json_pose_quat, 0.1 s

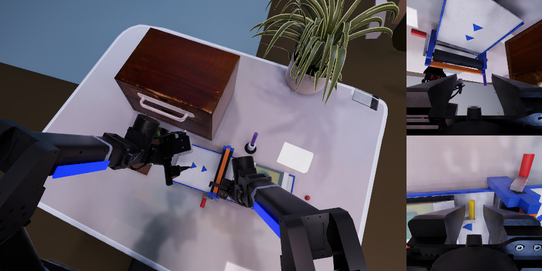R 352 -62 49, 9 18 -98, 0 98 18, 28. L 394 104 147, 34 -61 -71, 87 49 -1, 60. Camera 225 -25 803, 36 14 -92, 32 -95 -2
{"right": {"position": [0.352, -0.062, 0.049], "rotation": [0.045, 0.002, 0.995, 0.088], "gripper": 0.028}, "left": {"position": [0.394, 0.104, 0.147], "rotation": [0.324, 0.467, 0.799, -0.195], "gripper": 0.060}}

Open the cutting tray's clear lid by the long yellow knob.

{"right": {"position": [0.353, -0.063, 0.048], "rotation": [0.049, 0.003, 0.995, 0.089], "gripper": 0.000}, "left": {"position": [0.393, 0.104, 0.147]}}
